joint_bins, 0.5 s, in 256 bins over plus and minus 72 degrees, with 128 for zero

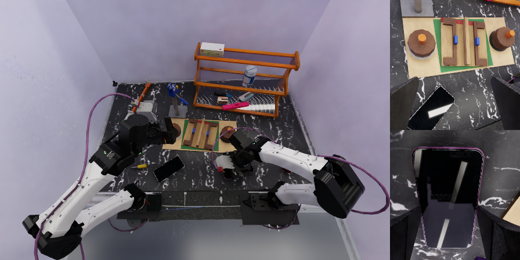R joints 40 75 38 -44 -17 -63, 148 -156 26, -7 32 -95, 97 25 2, 71. L joints -38 47 55 -37 -14 -25, 232 155 258, 81 -34 -47, -24 -93 27, 91. Camera -117 18 845, 51 3 -86, 0 -100 -4

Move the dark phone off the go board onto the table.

128 127 127 128 128 128 85 128 128 128 128 128 128 255
